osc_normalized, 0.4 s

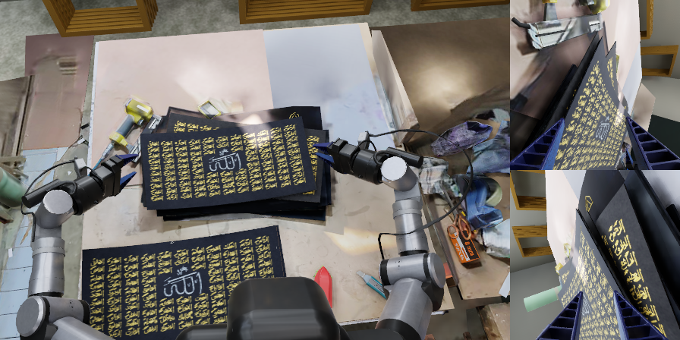R 603 -212 110, 62 61 -50, -38 -34 -86, 35. L 565 356 134, 70 -49 -52, 42 -29 86, 70. Camera 71 14 1201, 40 -2 -92, -4 -100 0

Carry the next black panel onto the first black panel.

[-0.138, -0.086, 0.387, -0.003, -0.011, 0.006, 0.30, -0.148, 0.061, 0.389, 0.002, -0.008, -0.005, -0.35]
